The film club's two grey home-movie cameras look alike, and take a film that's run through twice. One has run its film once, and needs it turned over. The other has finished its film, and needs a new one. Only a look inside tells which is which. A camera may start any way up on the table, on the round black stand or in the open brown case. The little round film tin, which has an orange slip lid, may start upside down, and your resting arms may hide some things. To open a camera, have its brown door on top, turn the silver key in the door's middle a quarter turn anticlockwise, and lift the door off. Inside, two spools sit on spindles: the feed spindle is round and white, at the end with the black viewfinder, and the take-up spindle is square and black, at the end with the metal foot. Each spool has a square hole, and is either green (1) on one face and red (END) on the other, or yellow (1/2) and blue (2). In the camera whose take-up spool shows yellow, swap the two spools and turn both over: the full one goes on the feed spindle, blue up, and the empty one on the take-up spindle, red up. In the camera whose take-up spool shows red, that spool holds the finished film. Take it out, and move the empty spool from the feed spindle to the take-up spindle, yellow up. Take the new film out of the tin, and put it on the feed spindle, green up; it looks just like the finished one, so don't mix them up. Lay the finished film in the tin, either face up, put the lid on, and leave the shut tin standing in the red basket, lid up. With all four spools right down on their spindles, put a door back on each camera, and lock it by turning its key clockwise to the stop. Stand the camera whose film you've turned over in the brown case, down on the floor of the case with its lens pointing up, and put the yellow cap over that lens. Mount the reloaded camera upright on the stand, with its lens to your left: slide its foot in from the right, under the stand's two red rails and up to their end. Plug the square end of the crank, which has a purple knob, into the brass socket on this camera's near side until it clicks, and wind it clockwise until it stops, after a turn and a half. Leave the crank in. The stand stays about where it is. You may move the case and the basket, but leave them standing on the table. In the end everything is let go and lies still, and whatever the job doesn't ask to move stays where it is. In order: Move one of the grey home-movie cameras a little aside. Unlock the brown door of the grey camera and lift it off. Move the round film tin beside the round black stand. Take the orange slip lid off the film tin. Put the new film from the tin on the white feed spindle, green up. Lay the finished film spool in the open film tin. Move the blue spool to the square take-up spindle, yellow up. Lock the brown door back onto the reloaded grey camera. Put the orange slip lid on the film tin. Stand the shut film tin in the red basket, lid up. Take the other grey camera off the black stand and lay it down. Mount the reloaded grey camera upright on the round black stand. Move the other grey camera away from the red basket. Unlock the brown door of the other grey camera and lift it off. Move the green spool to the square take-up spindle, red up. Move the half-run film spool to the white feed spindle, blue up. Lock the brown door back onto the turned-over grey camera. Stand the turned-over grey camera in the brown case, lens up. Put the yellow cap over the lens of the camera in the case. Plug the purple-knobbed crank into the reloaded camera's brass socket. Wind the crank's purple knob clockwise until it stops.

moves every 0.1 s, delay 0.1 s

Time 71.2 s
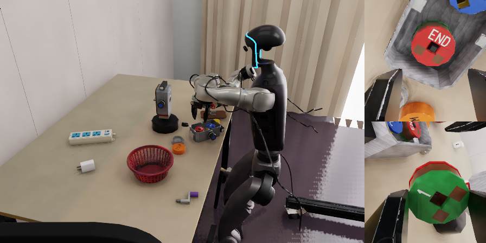C532 R536673562441527424449415510039e594638590 L519676528498600499584501446046e521621490

hold
hold
hold
L499506500
L498513500
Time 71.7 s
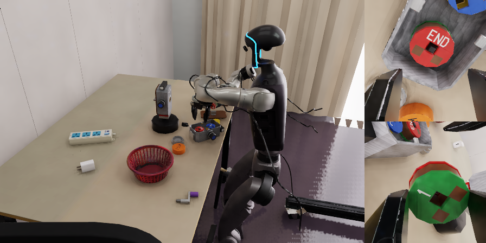C532 R536673562441527424449415510039e594638590 L519676528499600499584500446046e521623490

L497517501
L496516501
L497510501
L497508500
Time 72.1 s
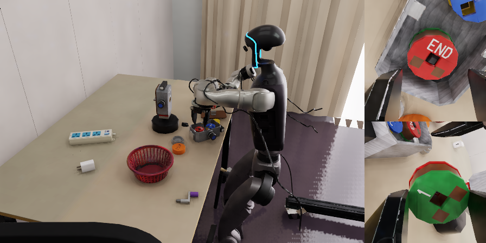C532 R536673562441527424449415510039e594638590 L519682528500600499584499446046e521626490

L498508500
L498507500
L499506501
L499507501
